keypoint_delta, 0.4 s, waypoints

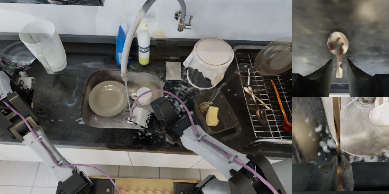R 31 778 284, -50 79 35, 26 -25 93, 7. L -552 834 372, 0 100 -1, 100 0 -4, 24. Camera 849, 1 88 48, 100 -1 0

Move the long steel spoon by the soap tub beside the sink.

R485523500501507468489513456 L499500500506500500497500500
